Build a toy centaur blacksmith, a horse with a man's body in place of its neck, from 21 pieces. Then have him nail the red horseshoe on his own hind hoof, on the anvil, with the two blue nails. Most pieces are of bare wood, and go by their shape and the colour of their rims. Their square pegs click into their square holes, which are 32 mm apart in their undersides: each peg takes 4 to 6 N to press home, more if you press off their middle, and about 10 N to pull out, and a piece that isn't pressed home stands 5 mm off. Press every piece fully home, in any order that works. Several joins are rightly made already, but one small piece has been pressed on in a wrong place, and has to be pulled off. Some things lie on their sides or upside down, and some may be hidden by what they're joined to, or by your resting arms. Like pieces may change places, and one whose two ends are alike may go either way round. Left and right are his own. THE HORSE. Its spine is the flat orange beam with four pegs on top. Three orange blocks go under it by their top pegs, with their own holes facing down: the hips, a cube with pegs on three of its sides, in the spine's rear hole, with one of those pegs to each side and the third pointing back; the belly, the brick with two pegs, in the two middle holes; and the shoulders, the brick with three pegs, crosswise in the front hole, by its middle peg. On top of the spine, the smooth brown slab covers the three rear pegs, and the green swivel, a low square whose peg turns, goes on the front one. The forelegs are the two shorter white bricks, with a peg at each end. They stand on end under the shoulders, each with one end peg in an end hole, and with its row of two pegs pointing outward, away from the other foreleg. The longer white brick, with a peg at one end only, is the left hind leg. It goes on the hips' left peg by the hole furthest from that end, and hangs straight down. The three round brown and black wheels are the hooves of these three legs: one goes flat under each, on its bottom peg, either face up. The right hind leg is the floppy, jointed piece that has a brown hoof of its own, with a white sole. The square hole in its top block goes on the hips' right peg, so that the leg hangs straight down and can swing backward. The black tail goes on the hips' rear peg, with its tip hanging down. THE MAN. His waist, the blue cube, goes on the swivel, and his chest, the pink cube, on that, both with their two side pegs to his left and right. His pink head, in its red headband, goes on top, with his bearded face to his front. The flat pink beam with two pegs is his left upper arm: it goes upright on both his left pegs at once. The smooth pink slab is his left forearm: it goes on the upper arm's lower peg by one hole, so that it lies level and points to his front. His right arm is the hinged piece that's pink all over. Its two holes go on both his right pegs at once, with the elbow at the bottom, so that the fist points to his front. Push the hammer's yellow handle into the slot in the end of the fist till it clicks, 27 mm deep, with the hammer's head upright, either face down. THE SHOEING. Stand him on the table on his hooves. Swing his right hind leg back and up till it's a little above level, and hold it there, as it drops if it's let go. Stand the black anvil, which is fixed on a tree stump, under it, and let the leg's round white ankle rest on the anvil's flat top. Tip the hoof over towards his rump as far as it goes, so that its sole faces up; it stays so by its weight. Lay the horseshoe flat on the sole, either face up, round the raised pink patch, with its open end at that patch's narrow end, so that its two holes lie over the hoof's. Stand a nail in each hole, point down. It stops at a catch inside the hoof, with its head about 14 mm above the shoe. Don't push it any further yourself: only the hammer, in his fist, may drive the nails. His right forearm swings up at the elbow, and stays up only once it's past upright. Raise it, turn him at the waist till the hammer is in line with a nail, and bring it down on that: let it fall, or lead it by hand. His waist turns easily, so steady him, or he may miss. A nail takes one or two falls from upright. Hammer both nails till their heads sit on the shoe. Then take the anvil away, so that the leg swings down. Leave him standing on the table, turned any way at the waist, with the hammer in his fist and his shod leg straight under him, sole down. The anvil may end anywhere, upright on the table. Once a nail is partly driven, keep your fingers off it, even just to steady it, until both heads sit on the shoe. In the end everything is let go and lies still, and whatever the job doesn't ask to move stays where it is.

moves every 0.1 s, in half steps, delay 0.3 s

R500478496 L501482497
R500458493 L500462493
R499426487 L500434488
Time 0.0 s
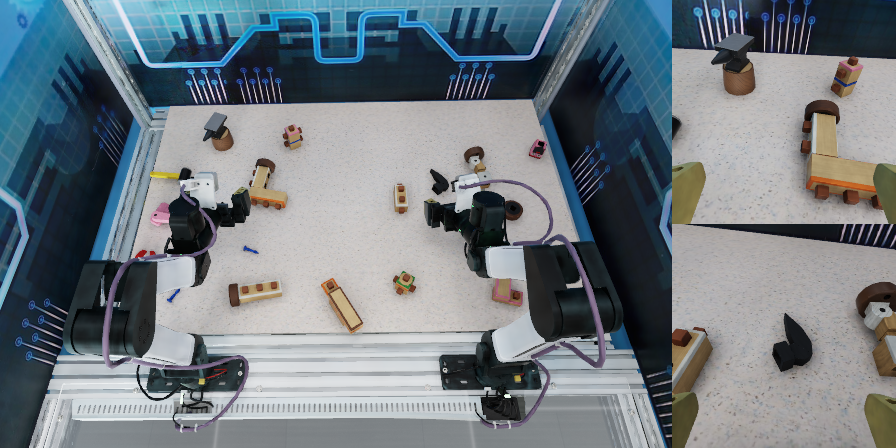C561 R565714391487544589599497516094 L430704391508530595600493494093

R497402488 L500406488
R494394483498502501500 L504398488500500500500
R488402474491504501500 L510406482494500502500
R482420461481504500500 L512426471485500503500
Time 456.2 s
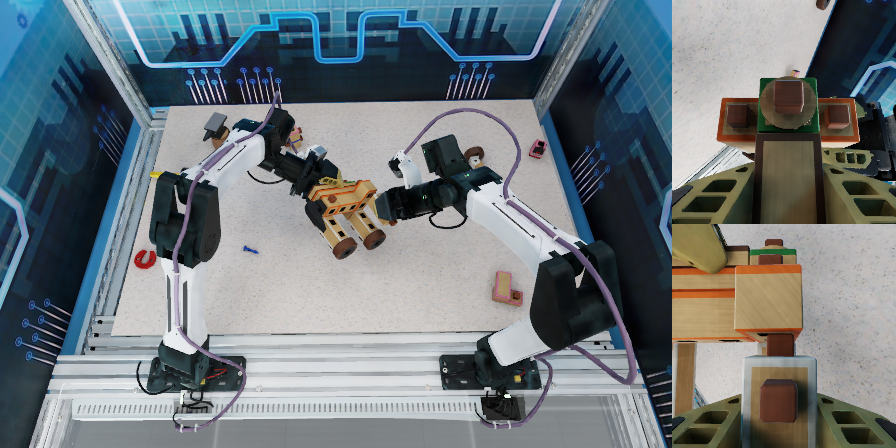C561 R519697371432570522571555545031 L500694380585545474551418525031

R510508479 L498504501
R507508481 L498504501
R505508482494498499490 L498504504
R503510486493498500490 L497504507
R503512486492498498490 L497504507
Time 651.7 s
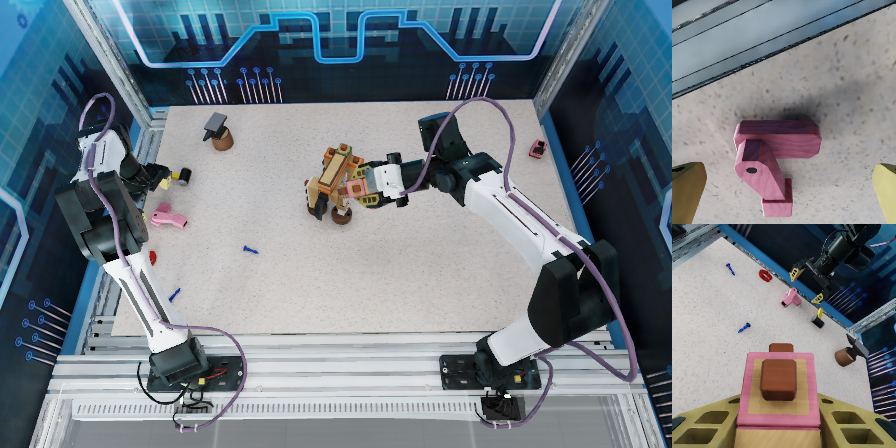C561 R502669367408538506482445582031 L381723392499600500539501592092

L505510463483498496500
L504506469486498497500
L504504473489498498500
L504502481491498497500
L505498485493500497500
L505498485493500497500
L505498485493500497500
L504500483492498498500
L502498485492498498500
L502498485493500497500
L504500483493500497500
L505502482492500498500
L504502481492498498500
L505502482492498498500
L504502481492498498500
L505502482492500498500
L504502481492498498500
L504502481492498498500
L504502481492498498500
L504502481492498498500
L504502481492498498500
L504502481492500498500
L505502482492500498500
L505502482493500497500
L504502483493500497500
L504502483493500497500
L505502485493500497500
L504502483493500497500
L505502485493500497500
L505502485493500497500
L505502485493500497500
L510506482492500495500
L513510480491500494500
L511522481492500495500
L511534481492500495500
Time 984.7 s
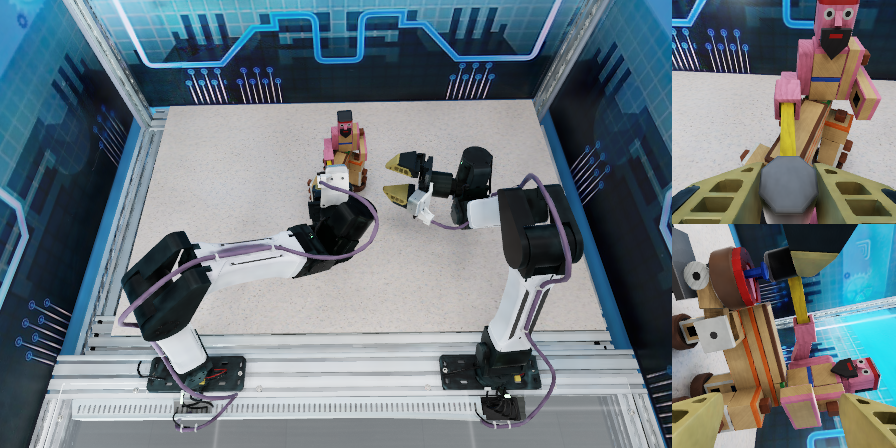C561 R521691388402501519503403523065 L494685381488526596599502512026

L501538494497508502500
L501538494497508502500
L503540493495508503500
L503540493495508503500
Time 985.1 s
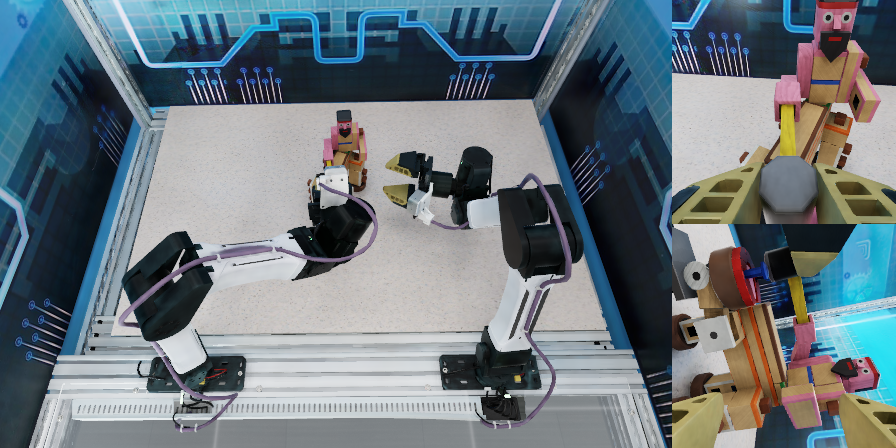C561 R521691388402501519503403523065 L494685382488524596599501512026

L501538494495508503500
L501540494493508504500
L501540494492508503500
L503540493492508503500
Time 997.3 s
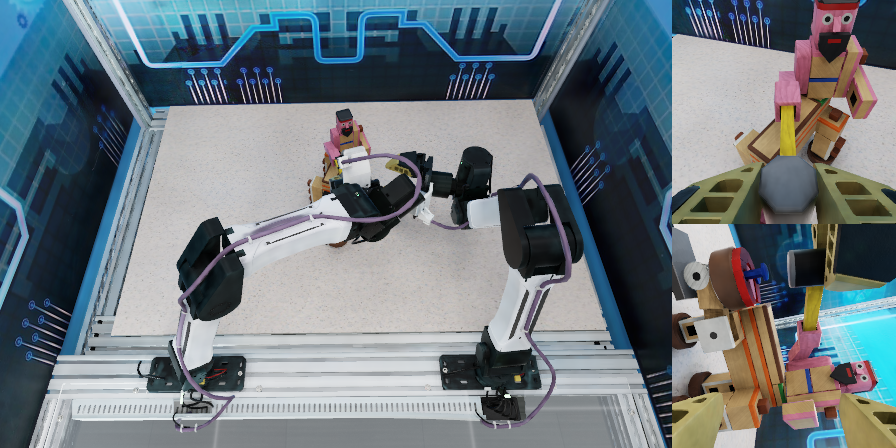C561 R521691388402501519503403523065 L501682382470540586595502532026

L502530492519502507500
L500532493512504507500
L500532493502506506500
L501526494496506505500
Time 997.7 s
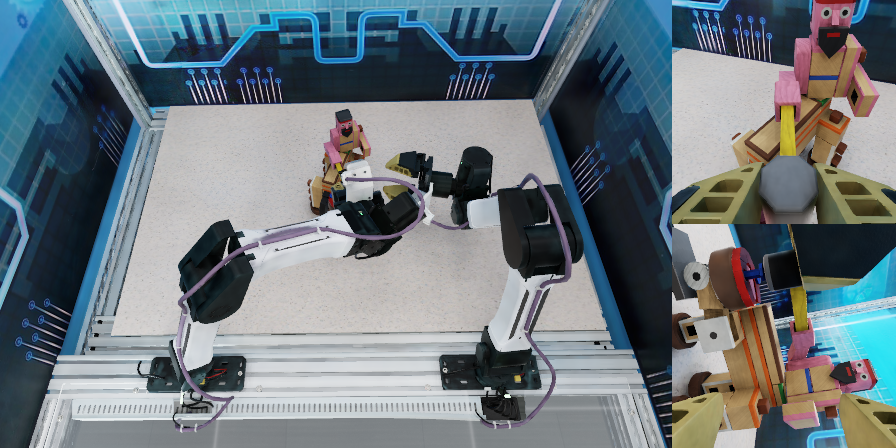C561 R521691388402501519503403523065 L501685381468530590594501533026

L498530494492506505500
L500534493492506505500
L500538493490506506500
L499544491488508508500
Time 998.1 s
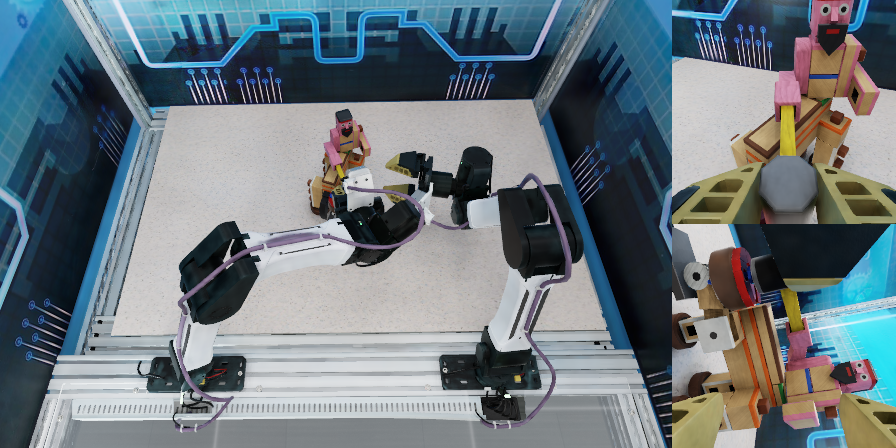C561 R521691388402501519503403523065 L502687381468525591594501533026

L499550491488508508500
L499552491487508509500
L500548493487508509500
L499548491487508509500
L499548491487508509500
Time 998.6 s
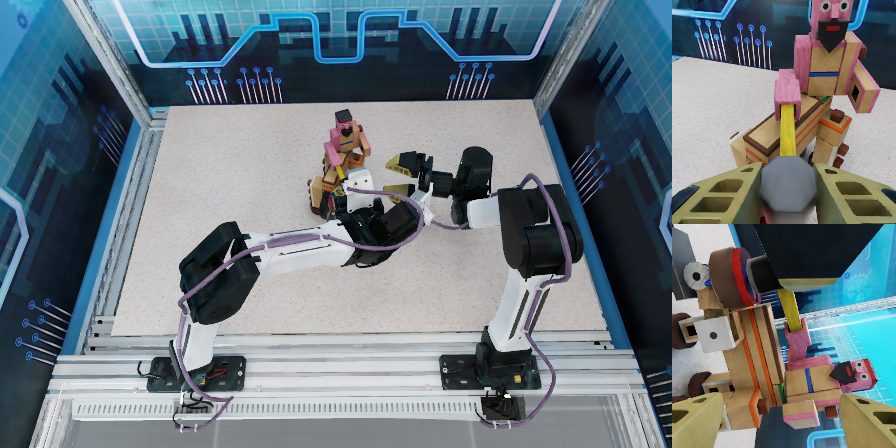C561 R521691388402501519503403523065 L502688381468524592594501533026

L499548491487508509500
L499548491487508509500
L499548491487508509500
L499548491487508509500
L499548491485508507500
L499548491485508507500
L499546491485508507500
L501520494492504503536
L502492499499500498536
L498486501503498501521
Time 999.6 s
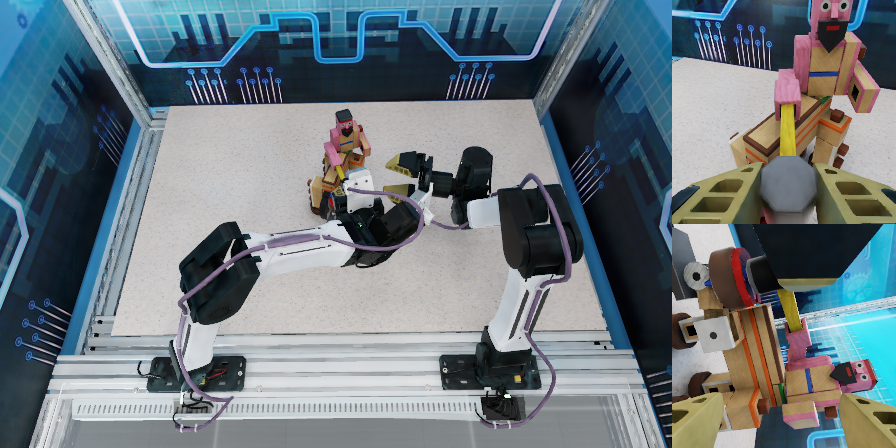C561 R521691388402501519503403523065 L502688381468524592595501533026

L497478499504496500500
L500476488504498500500
L501476476
L505474463
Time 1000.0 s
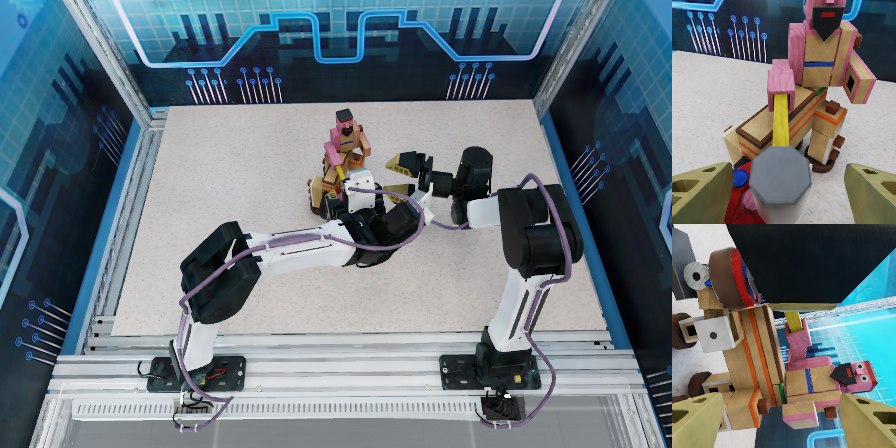C561 R521691388402501519503403523065 L503689381470527591595501531062

L505468456506496501500
L498470444504500502500
L487478435503504505500
L470492438500514507500
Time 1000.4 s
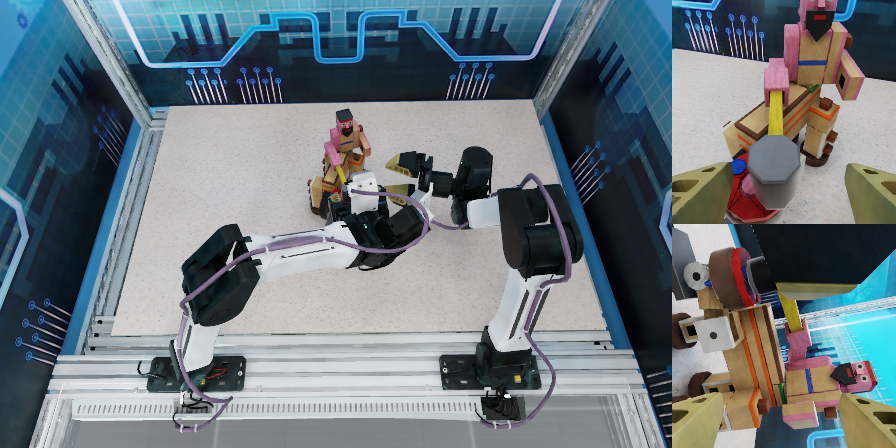C561 R521691388402501519503403523065 L505687377472529592596500530062

L456498445500520504500
L450494456499526498500
L466486465501530490500
L475492464499538487500
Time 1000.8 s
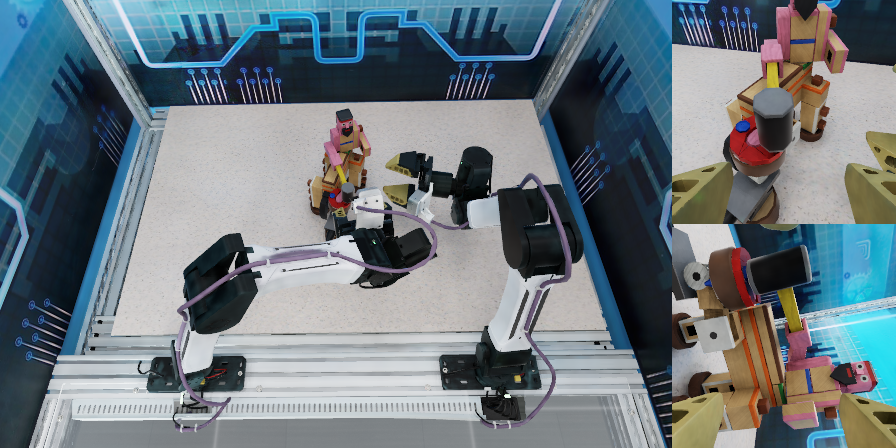C561 R521691388402501519503403523065 L506690367476531592597505524062

L477504460499544487500
L478510462496548486500
L486510466497548485500
L500494478502538485500
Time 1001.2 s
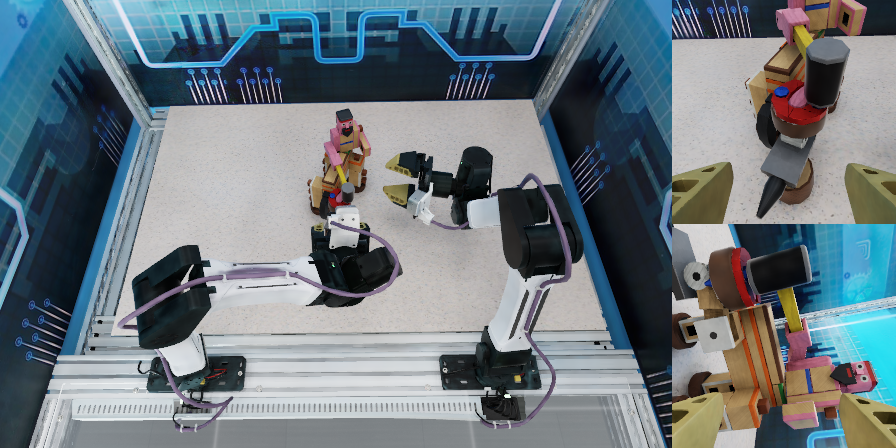C561 R521691388402501519503403523065 L496695360489537592599508509062

L505496497505532485500
L506498510505528485500
L498502515504524488500
L498490515506518487500
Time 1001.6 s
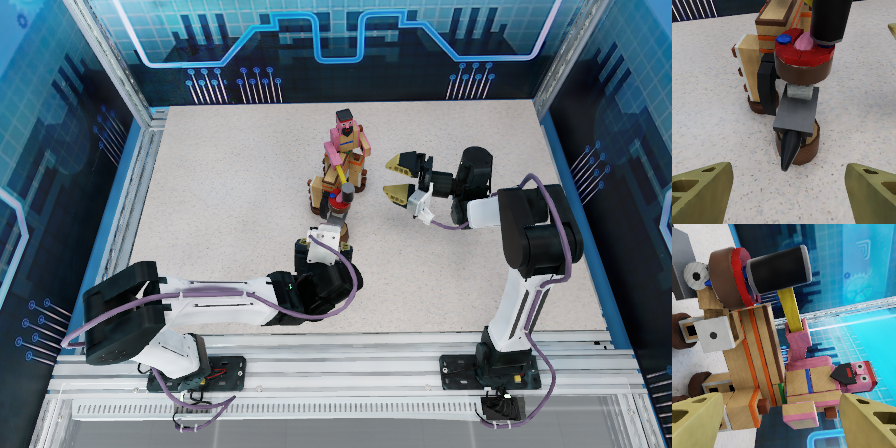C561 R521691388402501519503403523065 L492701353509543590599507487062

L504482514509516485500
L504478514509514485500
L498480515510512486500
L498478515510510486500
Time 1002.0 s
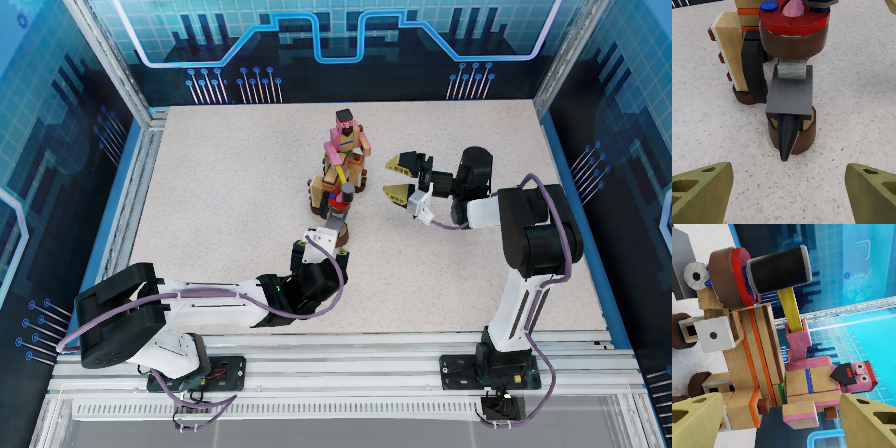C561 R521691388402501519503403523065 L491707354518546587597507476062

L497478514510510486500
L497478514510508486500
L499476513510506486500
L499470510510504486500
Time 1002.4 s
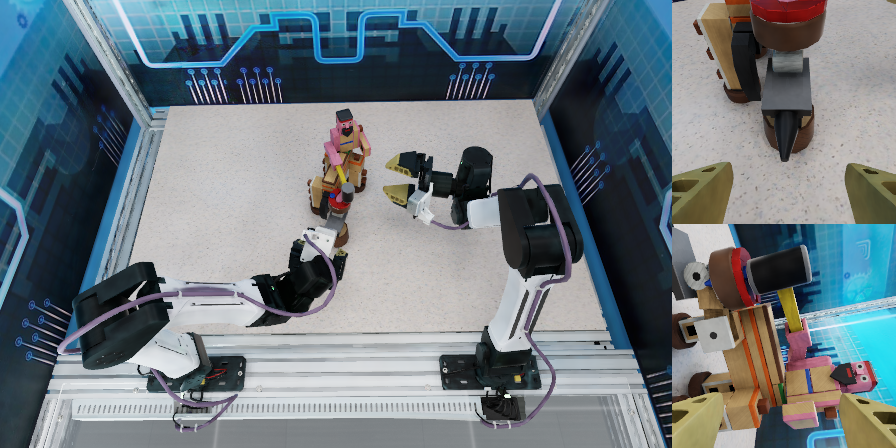C561 R521691388402501519503403523065 L491710355523547585595506471062

L501468509511502488500
L498470508511502488500
L497470509511500488500
L497470509511500488500
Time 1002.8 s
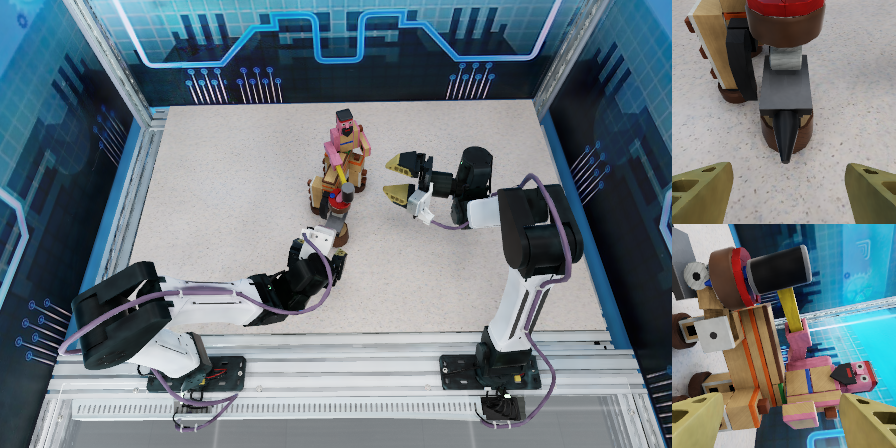C561 R521691388402501519503403523065 L491711356526548584595505468062

L494470509511498488500
L494470509511498488500
L494470509511498488500
L494472509511498488500
